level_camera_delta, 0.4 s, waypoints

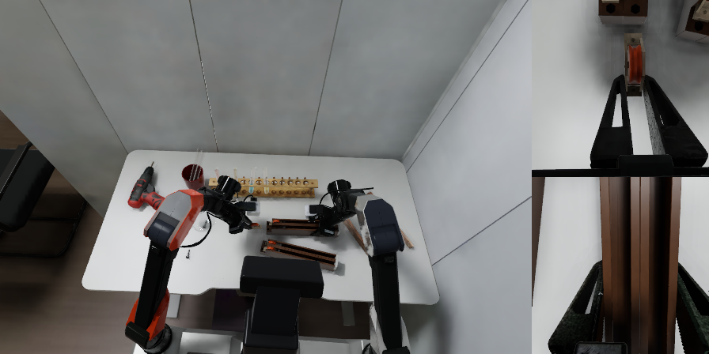R 184 1013 463, -50 86 2, 3 0 100, 42. L -44 989 461, 57 82 1, 1 0 -100, 13. Camera 1042, 1 83 56, 100 -1 0

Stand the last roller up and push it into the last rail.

R501500501499500500458 L517506497500500500487
